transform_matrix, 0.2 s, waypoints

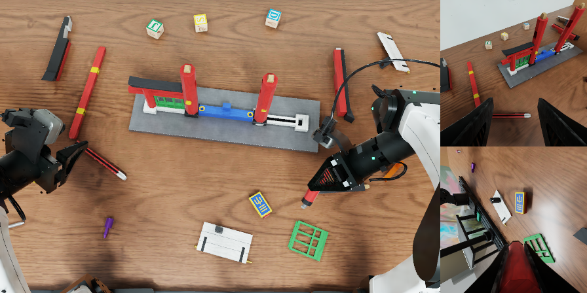R 228 -156 122, -26 69 -67, 41 -55 -73, 19. L 282 289 212, 69 -51 -51, -59 -81 1, 54. Camera 31 37 885, 33 -1 -94, 1 -100 1
right matrix: 0.874 0.408 -0.265 0.228 0.467 -0.551 0.692 -0.156 0.136 -0.728 -0.672 0.122; gripper: 0.019
left matrix: 0.415 -0.591 0.692 0.282 -0.298 -0.806 -0.511 0.289 0.860 0.005 -0.511 0.212; gripper: 0.054

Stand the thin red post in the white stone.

right matrix: 0.749 0.627 -0.214 0.245 0.598 -0.500 0.626 -0.165 0.286 -0.597 -0.750 0.123; gripper: 0.007
left matrix: 0.395 -0.593 0.701 0.287 -0.298 -0.805 -0.513 0.293 0.869 -0.006 -0.495 0.218
